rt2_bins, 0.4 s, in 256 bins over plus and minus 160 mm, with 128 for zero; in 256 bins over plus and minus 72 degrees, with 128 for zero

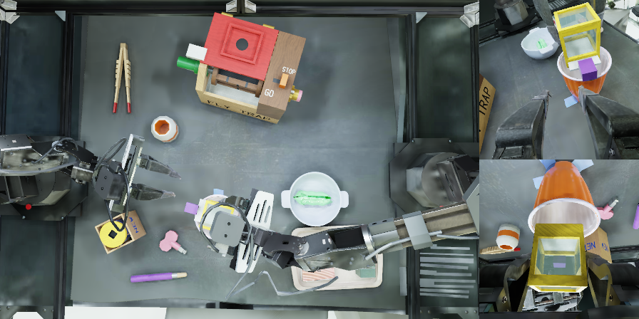R -79 37 162, 20 67 -71, -96 28 0, 52. L -15 135 161, -25 -91 -34, -93 32 -17, 30. Camera -8 -1 910, 6 0 -100, 1 -100 0

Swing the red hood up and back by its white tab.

0 162 121 133 128 128 128 95 155 127 136 122 114 124 137
